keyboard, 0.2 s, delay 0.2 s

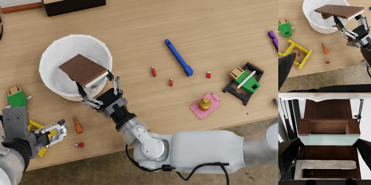R -148 864 496, -61 -12 78, -79 0 -62, 82. L -221 745 294, 7 74 67, 98 -19 10, 101. Camera 1010, 0 89 45, 100 0 0

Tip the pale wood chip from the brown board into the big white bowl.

R> r2 w1 x40 L> a3 f4 w10 k1 e1 l1
